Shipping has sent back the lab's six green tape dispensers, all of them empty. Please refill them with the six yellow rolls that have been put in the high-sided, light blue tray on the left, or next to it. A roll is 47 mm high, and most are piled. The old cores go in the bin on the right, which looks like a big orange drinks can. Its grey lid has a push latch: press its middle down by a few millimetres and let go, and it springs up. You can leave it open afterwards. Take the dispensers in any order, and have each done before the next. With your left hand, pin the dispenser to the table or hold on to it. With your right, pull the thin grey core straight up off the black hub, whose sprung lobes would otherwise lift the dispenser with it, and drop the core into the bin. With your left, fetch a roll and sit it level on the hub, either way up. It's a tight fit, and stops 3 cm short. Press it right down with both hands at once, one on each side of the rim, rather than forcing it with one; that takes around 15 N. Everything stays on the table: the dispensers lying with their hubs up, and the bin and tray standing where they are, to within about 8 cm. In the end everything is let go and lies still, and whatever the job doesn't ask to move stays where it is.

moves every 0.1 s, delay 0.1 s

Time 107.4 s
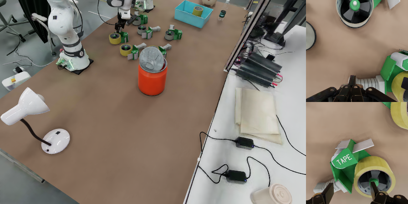C554 R445696568478596517455506411074e399551498 L452694601499600495498495400000e501555684

R510499525500493492510 L522497527503503504500
R509499525500493492500 L523496526503503504500
R508499529499492492500 L526497524504503505500
R509499532499492492500 L525497523505503506500
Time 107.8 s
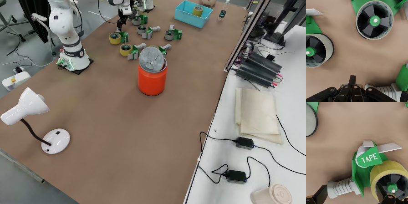C554 R448696578487598515468510406088e403553501 L462693612494600500495500400000e495550696

R510499533499492492500 L524497519505503508500
R510499533499492492500 L525498517505503508500
R512498532498493492500 L523498517505502507500
R513499533498493493500 L521497517505502507500
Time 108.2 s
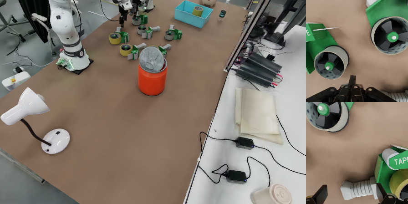C554 R451696592496599513482512402088e409556505 L473692620484598508491507401000e490549703

R515499532498492493500 L519497518504503507500
R517499532498493493500 L518498518504503508500
R518498531498493492500 L517498517504502508500
R518498531497493492500 L516498518505502508500
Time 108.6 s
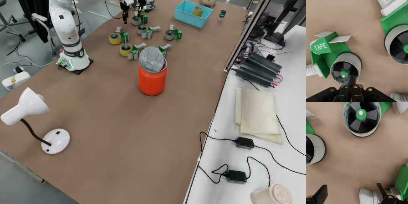C554 R456697606505599511495512401088e415561512 L481691627474595516486512402000e490549705

R520498530497493492500 L513497518504503507500
R522498530497493493500 L511497517504503507500
R524498529497493493500 L510498516504502507500
R524497527497494493500 L508498516504502507500
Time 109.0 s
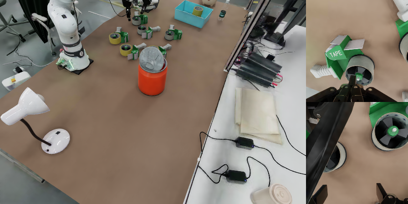C554 R462697619513599509508508401088e418567520 L486690634465591523481517403000e492548705

R516497517498497496500 L504499509502501504500
R514497513499498497500 L502499507502501503500
R517496512499497496500 L501499508502502504500
R518496515498497495500 L503499509502501504500
